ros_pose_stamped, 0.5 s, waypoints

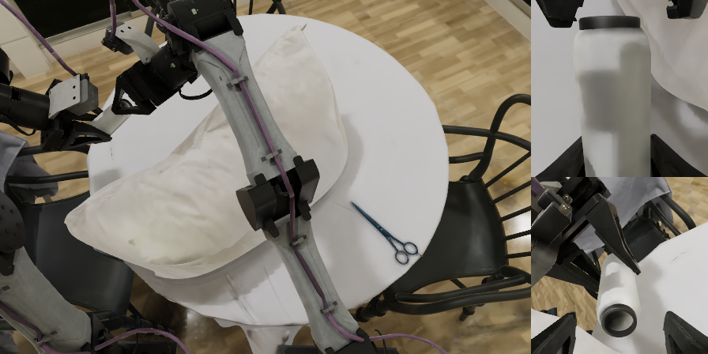R 390 166 264, -12 78 -62, 86 -23 -46, 57. L 373 227 209, 20 -69 -69, -97 -23 -5, 37. Camera 1 -67 771, 45 1 -89, 2 -100 0
right_pose: {position: {x: 0.3904, y: 0.1656, z: 0.2637}, orientation: {x: -0.766, y: -0.472, z: -0.168, w: 0.403}}
right_gripper: {position: 0.0571}
left_pose: {position: {x: 0.3731, y: 0.2274, z: 0.2086}, orientation: {x: 0.716, y: -0.577, z: 0.321, w: 0.226}}
left_gripper: {position: 0.0372}

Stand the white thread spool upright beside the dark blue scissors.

right_pose: {position: {x: 0.3887, y: 0.1646, z: 0.2613}, orientation: {x: -0.768, y: -0.466, z: -0.182, w: 0.401}}
right_gripper: {position: 0.0577}
left_pose: {position: {x: 0.3730, y: 0.2269, z: 0.2089}, orientation: {x: 0.715, y: -0.576, z: 0.323, w: 0.228}}
left_gripper: {position: 0.0309}
